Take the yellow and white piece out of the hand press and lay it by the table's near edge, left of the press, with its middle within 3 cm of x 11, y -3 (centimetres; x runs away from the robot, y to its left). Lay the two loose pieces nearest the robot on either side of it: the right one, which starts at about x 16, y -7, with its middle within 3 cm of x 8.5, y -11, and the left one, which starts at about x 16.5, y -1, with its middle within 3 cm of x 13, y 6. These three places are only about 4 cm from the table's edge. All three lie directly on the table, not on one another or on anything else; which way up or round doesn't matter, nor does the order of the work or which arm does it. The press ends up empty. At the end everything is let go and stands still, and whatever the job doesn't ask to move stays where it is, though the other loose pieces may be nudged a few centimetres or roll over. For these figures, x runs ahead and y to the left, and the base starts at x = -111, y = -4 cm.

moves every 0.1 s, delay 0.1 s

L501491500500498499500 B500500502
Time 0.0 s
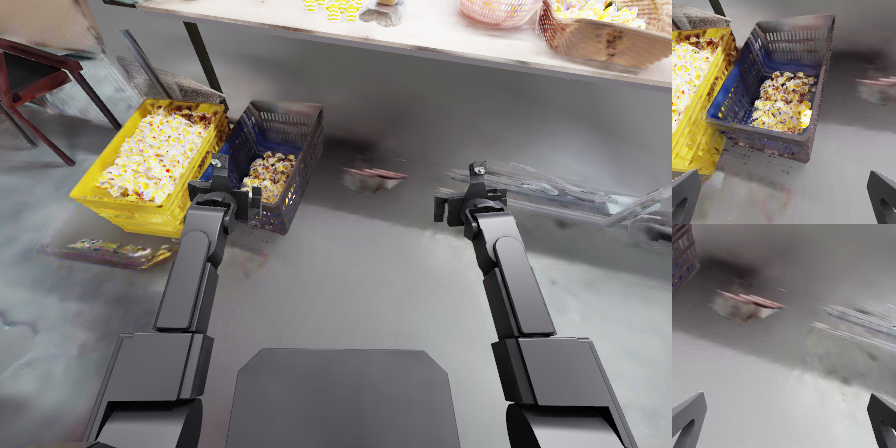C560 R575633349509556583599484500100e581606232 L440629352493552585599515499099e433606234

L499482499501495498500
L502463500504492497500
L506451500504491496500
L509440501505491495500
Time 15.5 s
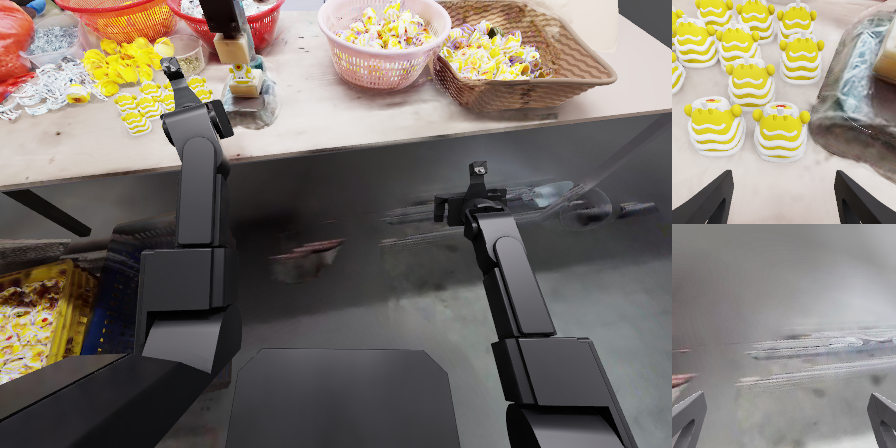C561 R573634346509556583599484500100e579607229 L427599365465558574590500543060e441602259

hold
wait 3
L497507505
L494515510
L490518514
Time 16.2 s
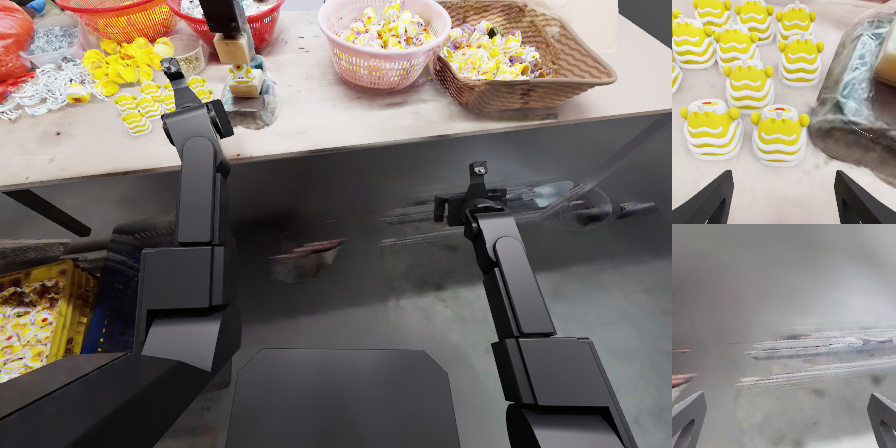C561 R573634346509556583599484500100e579607229 L427600366465557574590499543060e440602260

L490515516
L491510515
L495506510
L496505507
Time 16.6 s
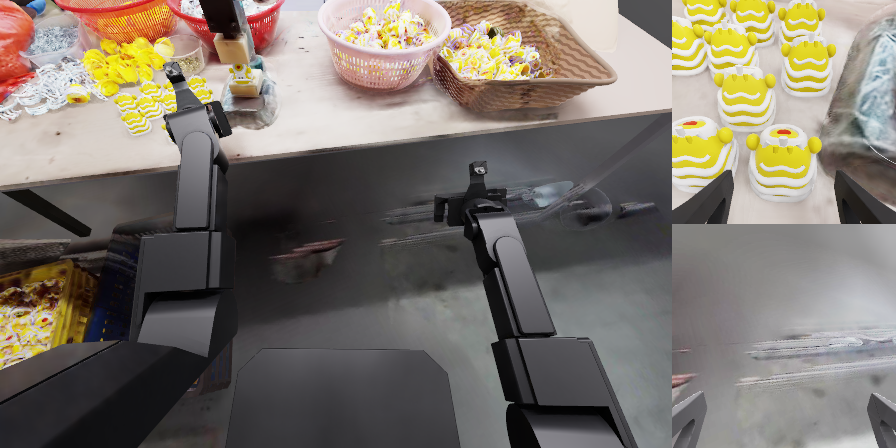C561 R573634346509556583599484500100e579607229 L423605372465558574590500543060e439600263

L497503508
L496501508
L496501507
L497501506
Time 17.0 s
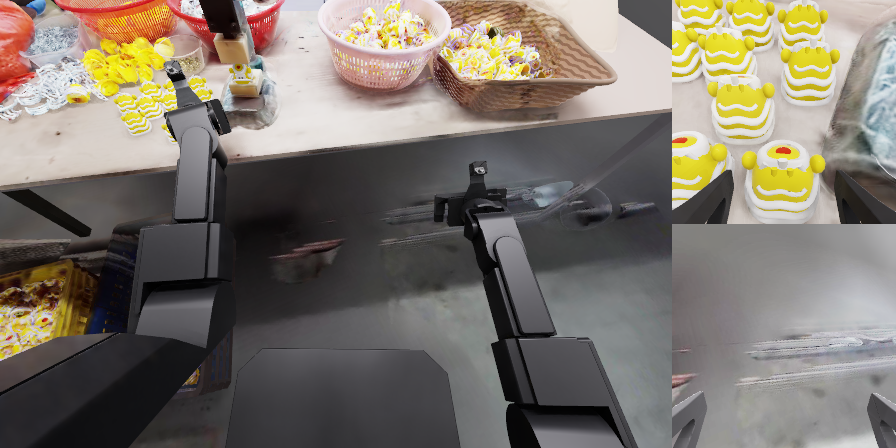C561 R573634346509556583599484500100e579607229 L422606375465558574590500543060e438598265

L497501506
L497500507
L498500505
L499500502
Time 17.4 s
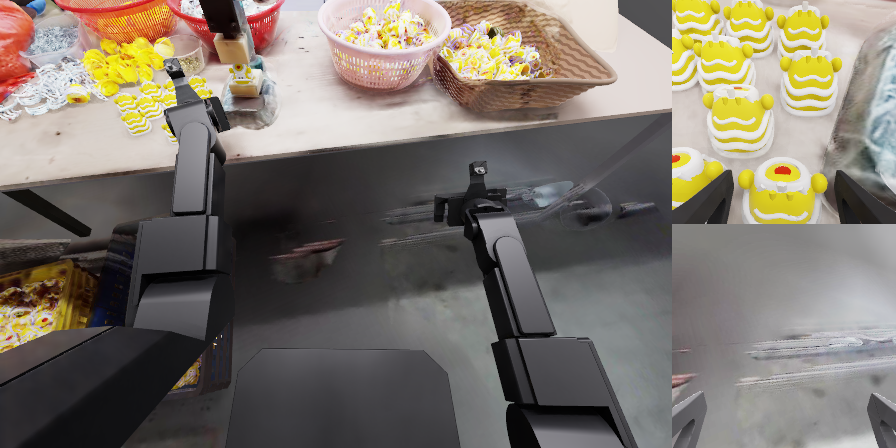C561 R573634346509556583599484500100e579607229 L421606377465558574590500543060e438597267

hold
hold
hold
L500500500501500501464
L500500500500500501464
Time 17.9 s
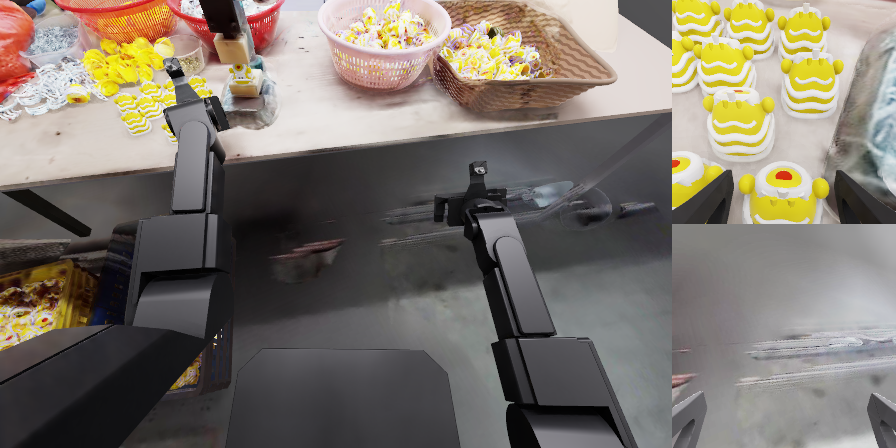C561 R573634346509556583599484500100e579607229 L420606378465558574590500543054e438597268

L501502499499500500477
L500501499500500500477
L501501499500500500477
L502495497
L503489494
L509486485501504500490
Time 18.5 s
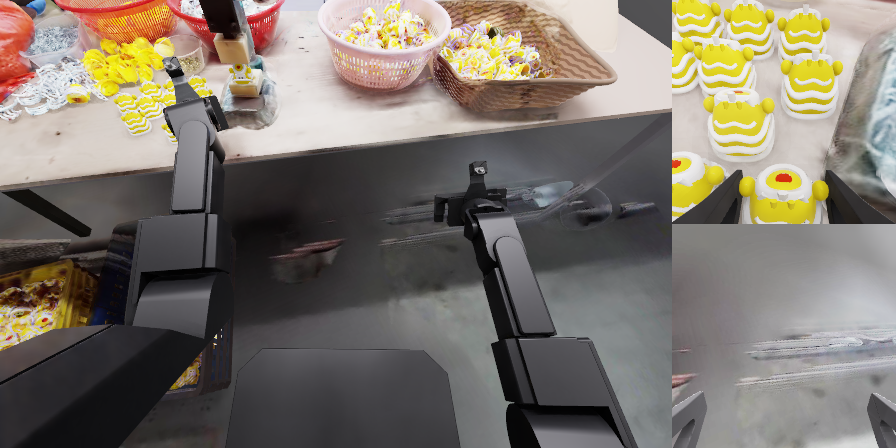C561 R573634346509556583599484500100e579607229 L421605378465559573590499543048e437597267

L514484475502507501490
L520493472501509502490
L526497476501510501490
L529499486501511500490
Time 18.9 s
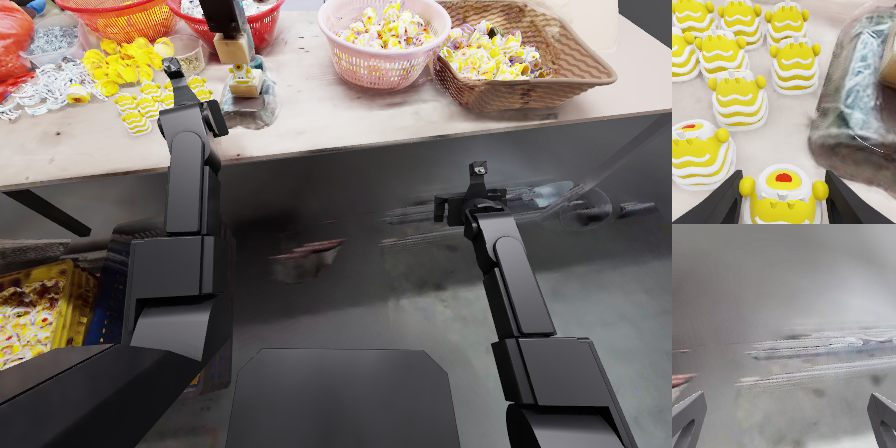C561 R573634346509556583599484500100e579607229 L426602370472559576594500535048e437601261

L528502492502511500490
L520509495501510500490
L514513495500510500490
L505512495499506501490
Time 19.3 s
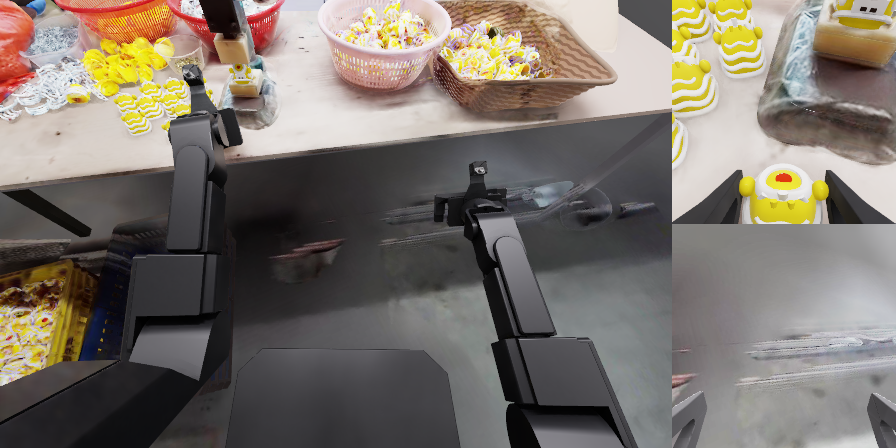C561 R573634346509556583599484500100e579607229 L436603368484557580598499520048e436602256

L499511495499503501490
L501507497
L501507496
L501506496
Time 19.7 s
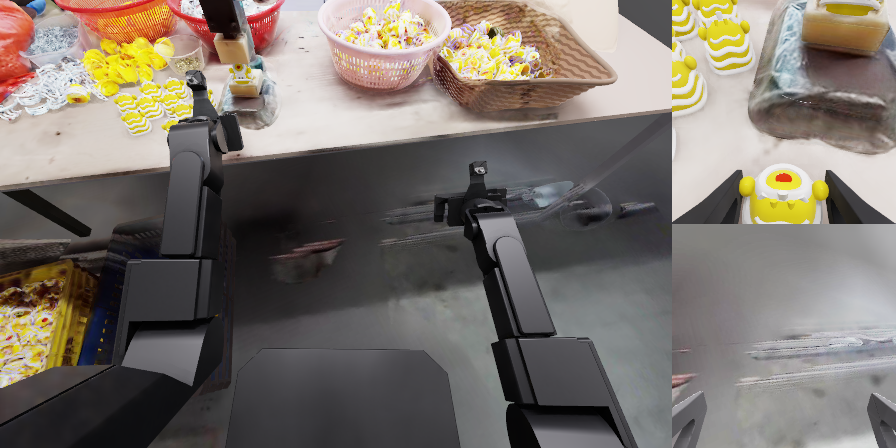C561 R573634346509556583599484500100e579607229 L436605367487557581599500516048e434603255

L501505497
L501505497
L501505497
L501504497
L501502498
L501502499
